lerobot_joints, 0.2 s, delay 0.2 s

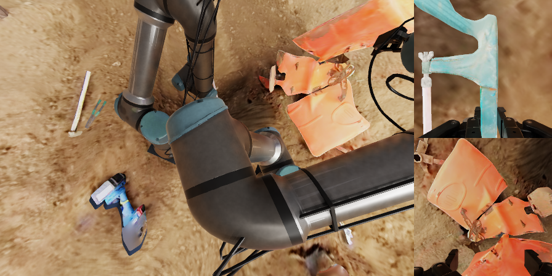R joints 44 -126 110 -96 -70 -41, 379 -326 618, 49 -1 -87, 2 100 0, 87. L joints 76 -50 140 -181 -95 -47, 398 259 33, 0 -10 -100, -54 84 -8, 24. Camera -146 -16 995, 29 14 -95, 40 -91 -1
{"right_j1.pos": 43.7, "right_j2.pos": -125.5, "right_j3.pos": 109.6, "right_j4.pos": -95.8, "right_j5.pos": -70.1, "right_j6.pos": -41.5, "right_grip.pos": 100, "left_j1.pos": 75.8, "left_j2.pos": -50.1, "left_j3.pos": 139.5, "left_j4.pos": -180.9, "left_j5.pos": -95.4, "left_j6.pos": -47.2, "left_grip.pos": 28}

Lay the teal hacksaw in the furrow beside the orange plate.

{"right_j1.pos": 43.7, "right_j2.pos": -125.5, "right_j3.pos": 109.6, "right_j4.pos": -95.8, "right_j5.pos": -70.1, "right_j6.pos": -41.5, "right_grip.pos": 100, "left_j1.pos": 75.7, "left_j2.pos": -49.9, "left_j3.pos": 140.0, "left_j4.pos": -182.0, "left_j5.pos": -95.3, "left_j6.pos": -47.3, "left_grip.pos": 63}
